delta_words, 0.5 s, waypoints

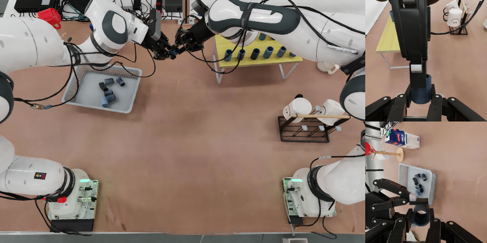R -31 731 605, -71 71 -2, 71 71 1, 33. L -53 754 602, 71 71 1, 2 0 -100, 33. Camera 1046, -1 93 36, 100 1 0

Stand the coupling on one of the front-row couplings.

R left 1 down 1 away 1 tipaway 0 close 32 L right 0 tipaway 0 open 17
